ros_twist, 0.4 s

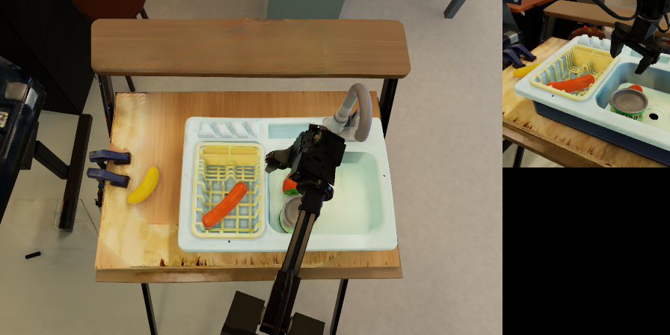R 384 -82 94, 10 24 -96, 20 95 26, 50. Camera 145 3 766, 34 -3 -94, 0 -100 4

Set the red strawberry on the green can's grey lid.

twist: {linear: {x: 0.004, y: -0.042, z: -0.036}, angular: {x: -0.02, y: -0.01, z: 0.06}}
gripper: {position: 0.051}
